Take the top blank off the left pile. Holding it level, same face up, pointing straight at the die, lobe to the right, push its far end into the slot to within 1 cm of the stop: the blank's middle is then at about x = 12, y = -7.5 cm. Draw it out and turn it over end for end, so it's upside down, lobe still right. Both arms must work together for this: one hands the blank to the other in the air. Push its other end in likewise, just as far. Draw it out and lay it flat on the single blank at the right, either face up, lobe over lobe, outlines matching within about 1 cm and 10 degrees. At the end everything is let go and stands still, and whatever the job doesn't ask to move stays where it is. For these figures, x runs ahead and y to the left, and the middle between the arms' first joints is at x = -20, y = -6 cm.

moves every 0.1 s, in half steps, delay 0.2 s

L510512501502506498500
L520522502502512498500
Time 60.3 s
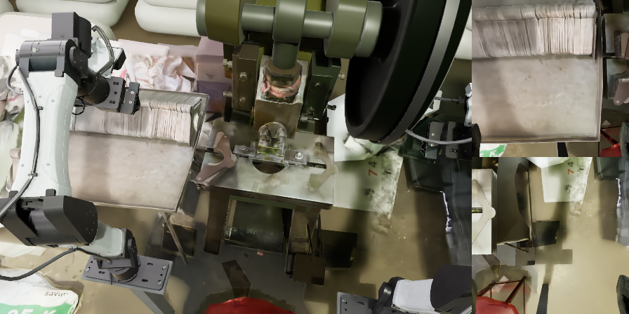C556 R605647353507588547599502483098 L431646384506588547599502483098

L540544499506522497492
L558552499511530493492
L560546501515532491495
L561540509519532490493
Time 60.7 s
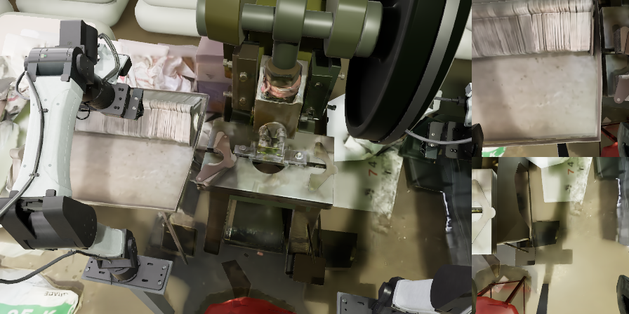C556 R605647353507588547599502483098 L435654383510589545597501476091

L563542514521534490493
L567550512519536490500
L569550512519538490492
L571546514521538488493
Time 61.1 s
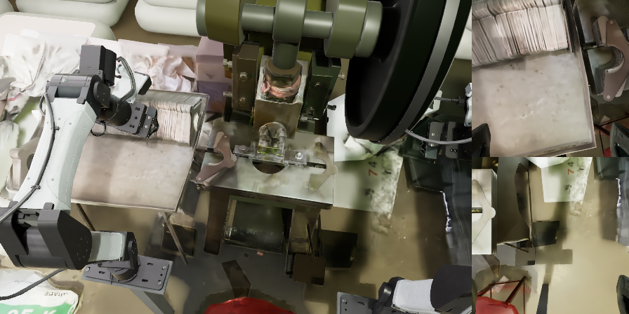C556 R605647353507588547599502483098 L444665383520586546592499462084

L571546512521538488500
L571544512523540488493
L573544512523540486493
L573544512523540486500
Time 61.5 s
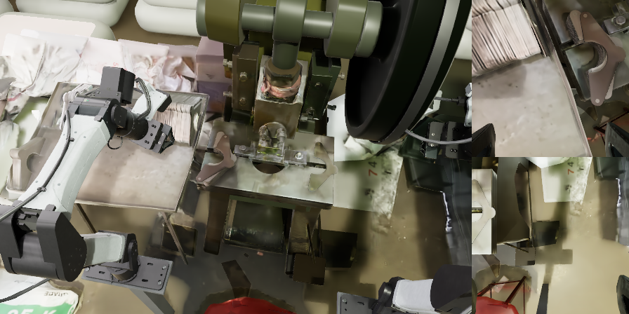C556 R605647353507588547599502483098 L453676383531583545584498446075

L573544510523538486492
L573544510521538486493
L573544512521538488500
L571550512517534487500
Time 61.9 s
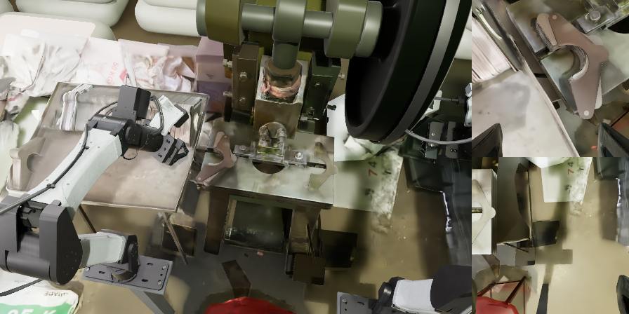C556 R605647353507588547599502483098 L463686382543579544573498432065

L567552510517530489500
L560546507515524489500
L551538508513516491500
L543528510511510491500
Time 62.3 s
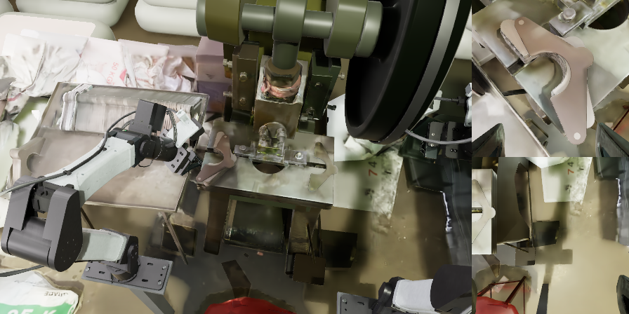C556 R605647353507588547599502483098 L471697382551576540563499422065

L535522509509506493500
L528520506507502493500
L522518506505500494500
L516516503
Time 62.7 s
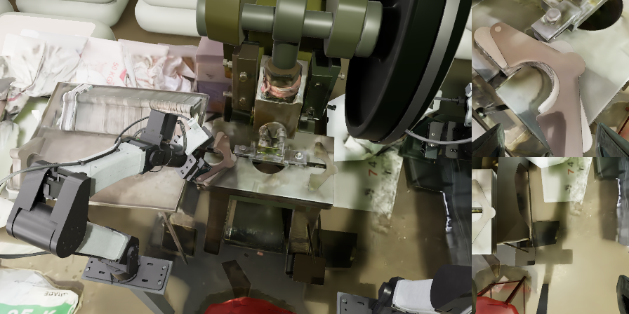C556 R605647353507588547599502483098 L477702383555574540559501419065

L512514503
L510516501
L512518499
L512520499
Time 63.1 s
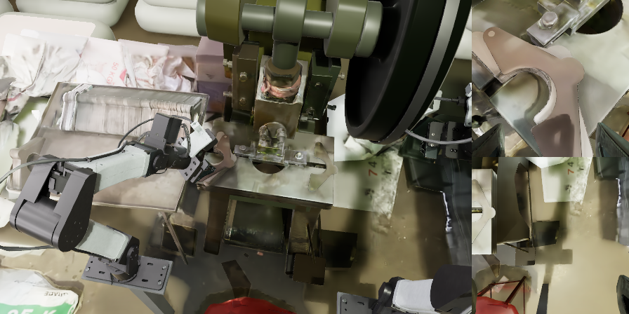C556 R605647353507588547599502483098 L478704384555572541558502419065

L508516499
L504510498
L502506498
L502506498
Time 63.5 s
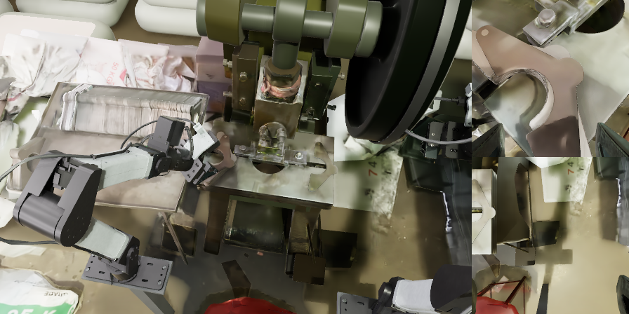C556 R605647353507588547599502483098 L480706384555572541559502419065

L502506496
L502506496
L502506496
L502504496
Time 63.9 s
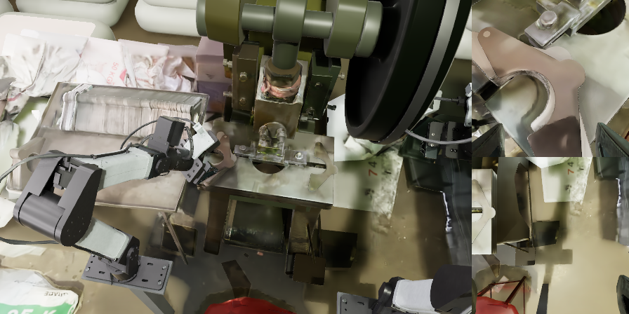C556 R605647353507588547599502483098 L480706384556572542559502419065

L500504498
hold
hold
hold
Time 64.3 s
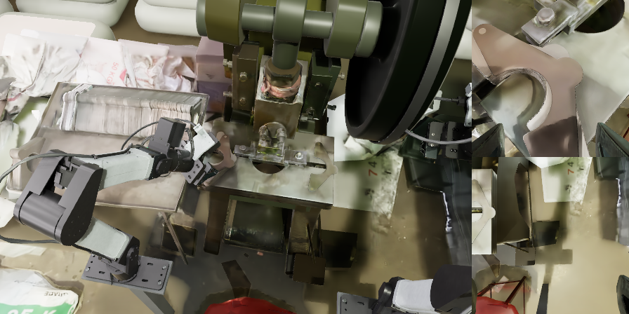C556 R605647353507588547599502483098 L480707383556572541559501419065

hold
L498504500
L496508498
L496514496
L496516498
L498514500
L498512502
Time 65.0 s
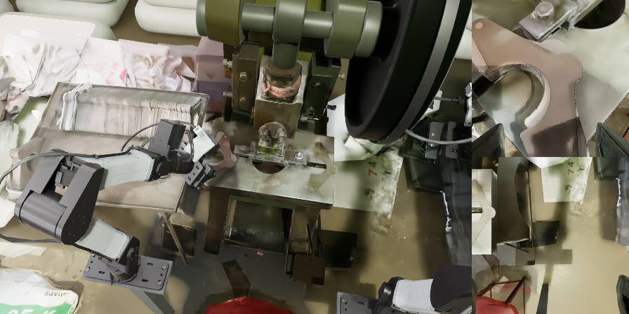C556 R605647353507588547599502483098 L480709382555573541559500419065

L500512504
L500508504
L502506504
L502504504
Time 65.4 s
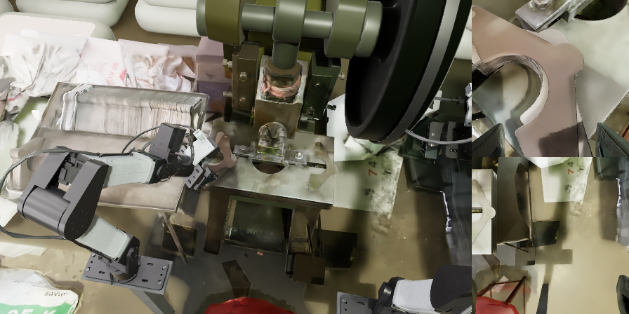C556 R605647353507588547599502483098 L479712382555573540559500419065

hold
hold
hold
hold
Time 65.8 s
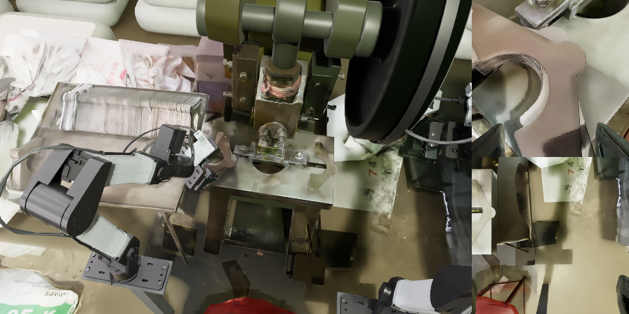C556 R605647353507588547599502483098 L480713382555572541559501419065

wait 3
L500498498
L500496498
L500496498
L500496498
L500496498
L500496498
L500496498
L500496498
L500494500
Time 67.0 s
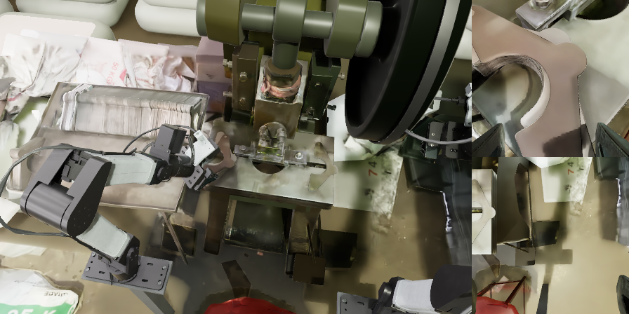C556 R605647353507588547599502483098 L480713383556572541559501419065

L500494500
L502494502
L502494502
L502496502
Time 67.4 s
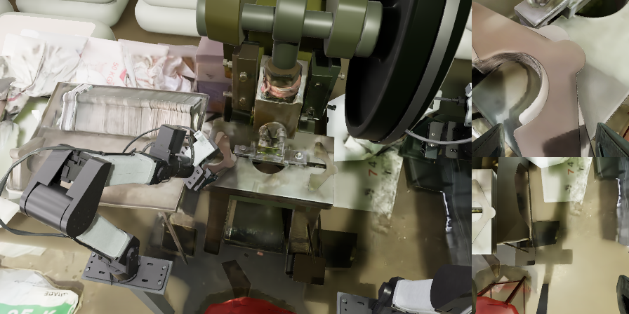C556 R605647353507588547599502483098 L479712382555572541559500419065

L502496502
L502496502
L502498502502500500473
L502498502502500500473
L500498504502500500486
